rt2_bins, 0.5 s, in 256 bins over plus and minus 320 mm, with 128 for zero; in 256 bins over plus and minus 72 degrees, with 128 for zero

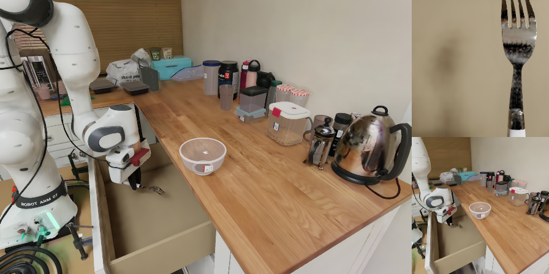R 276 26 -123, 0 1 -100, -76 -65 0, 14. Camera 184 -720 484, 43 77 -48, 87 -49 0

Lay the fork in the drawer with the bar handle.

0 128 128 117 128 127 128 255
